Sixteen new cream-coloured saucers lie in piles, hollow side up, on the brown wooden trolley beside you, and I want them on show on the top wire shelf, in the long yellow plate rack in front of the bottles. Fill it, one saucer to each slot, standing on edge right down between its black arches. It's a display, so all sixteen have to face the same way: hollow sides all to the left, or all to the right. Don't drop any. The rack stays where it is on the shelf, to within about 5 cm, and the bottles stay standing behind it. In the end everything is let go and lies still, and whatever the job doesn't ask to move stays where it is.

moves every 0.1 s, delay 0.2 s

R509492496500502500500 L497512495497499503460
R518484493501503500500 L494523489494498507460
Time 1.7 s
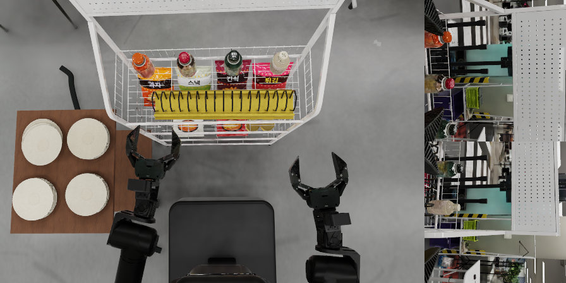C584 R566716264489504599599499511095e566701114 L453715285510505599600500490094e426717137

R524478490501504500500e523483489 L493531484492498509460e476489492
R525478490501504500500e530479487 L492531482492498509460e473488493
R523477489501503499500 L492531482492499509460
R524478489501504499500 L491530480492498509466
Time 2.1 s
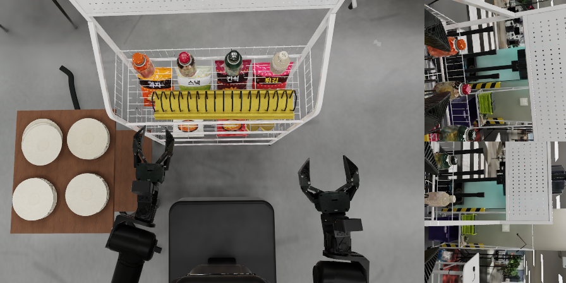C584 R574710261493503600600500507095e569698112 L450724281505514599599509493054e421714134

R525477489500504499500e520477489 L489529479492498510478
R525478490500504500500e526473490 L490528479492498510491
R524477490501504499500 L487526478492498510500
R525478489501504499500 L487526476492498509500e488488490
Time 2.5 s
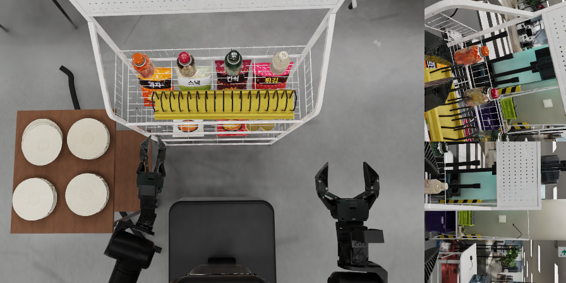C584 R584701257499502600600500501095e576690107 L446737273500526597597522494017e416710130

R525477489501504499500e517472491 L486524477492498509500
R525477490501504499500e522467492 L486523476492499510500
R523478490500504499500 L485521475493499510500
R523478490500504499500 L485520474493498510500
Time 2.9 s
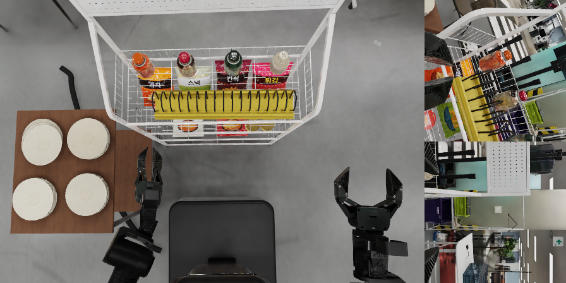C584 R594691253505501600600501495095e582680104 L440747264493536593594534494016e413706126

R513486494e510478496 L484518474492498510500
R504496498e515481500 L483517473492499510500
L483514474494499510500
R501502499 L482513473494499511500
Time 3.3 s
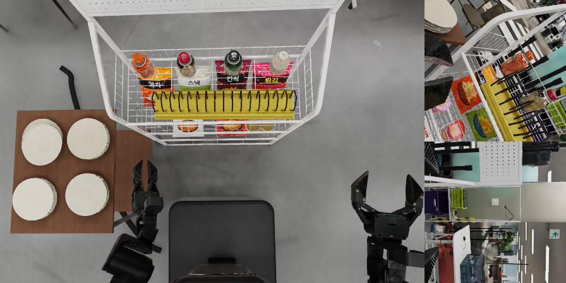C584 R601684251509500600600500491095e585672102 L433755253484545588588547492016e410701122

L481512472493499511500
Re511489502 L482511473493499510500
Re513487503 L482508473494499511500
R499502500 L480506471494499512500
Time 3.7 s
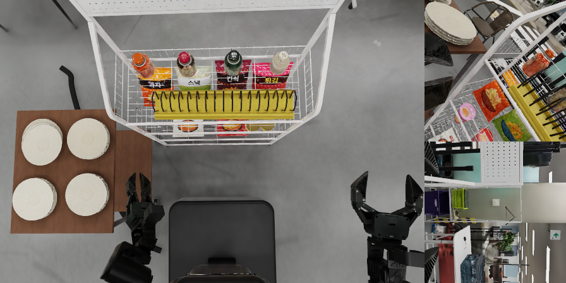C584 R601685250509500600600500491095e588670102 L425760242476550583580559488016e407696119

L482505473494499510500
L482503474494499510500
L480500472494499512500
Re510491503 L482500474494500511500
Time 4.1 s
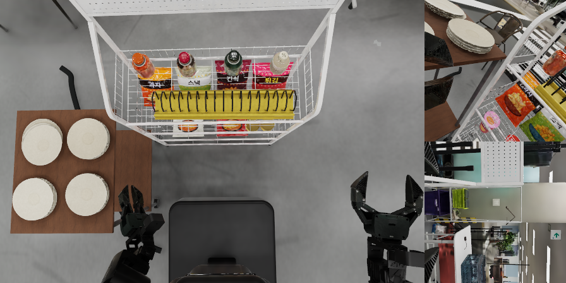C584 R601685250509501600600500491095e590667103 L417762231466552578570570484016e405691115

Re510491503 L482498474494500511500
L479494473495500512500
L483495475495500510500
L482492476495500511500
